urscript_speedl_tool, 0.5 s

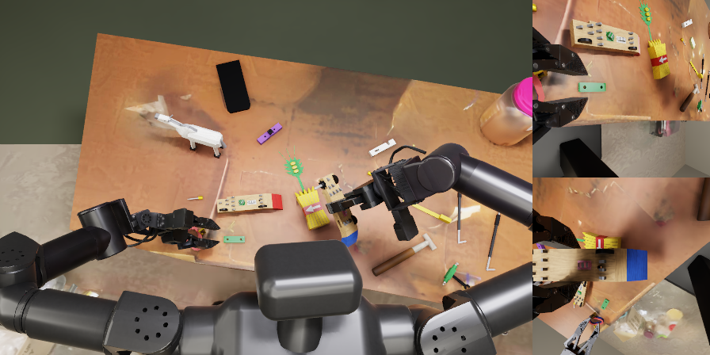R 196 1123 310, -51 86 4, -75 -43 -51, 46. L -138 1252 252, 70 71 0, -1 1 -100, 34. Camera 1315, 1 95 32, 100 -1 0

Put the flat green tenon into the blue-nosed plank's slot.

speedl(in_tool([0.000, 0.000, 0.000, 0.00, 0.00, 0.00]), a=5) # right
rq_move(255) # right
speedl(in_tool([-0.008, -0.001, 0.046, -0.01, 0.00, 0.00]), a=5) # left
rq_move(143) # left
